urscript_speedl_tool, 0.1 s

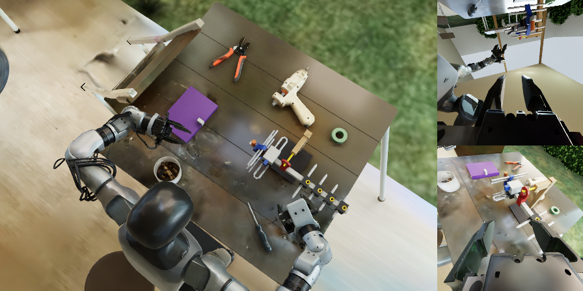R 192 1053 155, -24 59 77, 91 -13 39, 62. L -104 1034 343, 93 -1 -36, 36 -16 92, 28. Camera 1237, -1 96 29, 100 1 0

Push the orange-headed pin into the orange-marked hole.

halt
